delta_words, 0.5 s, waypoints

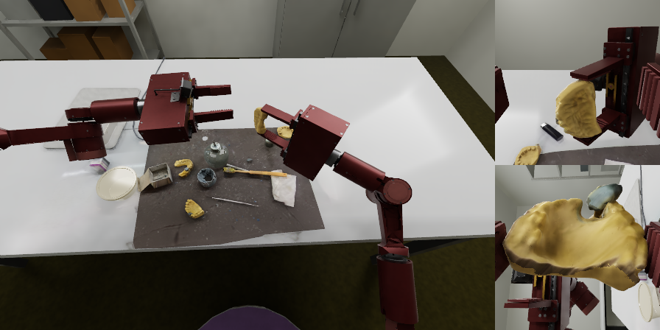R 41 364 348, -82 -5 57, -6 100 -1, 65. L -47 306 350, 100 -2 9, 9 1 -100, 65. Base. Head 0 58. Camera 560, 0 84 54, 100 0 0

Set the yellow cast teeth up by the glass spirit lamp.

R left 8 down 54 away 18 tipaway 10 tipright 32 close 6 L right 0 open 1 B500500500 E500499
